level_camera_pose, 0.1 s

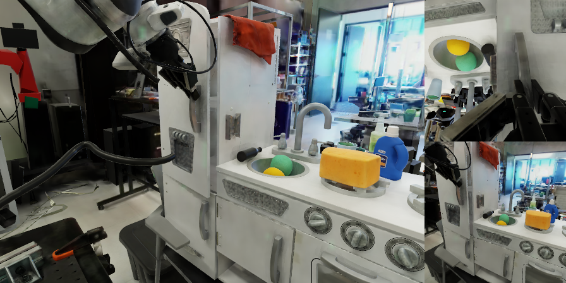R -50 58 673, 48 80 36, -61 1 79, 14. Camera 253, 0 26 97, 100 0 0
R488514418548580536439501579014

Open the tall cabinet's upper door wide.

R476514413552581526455500589000
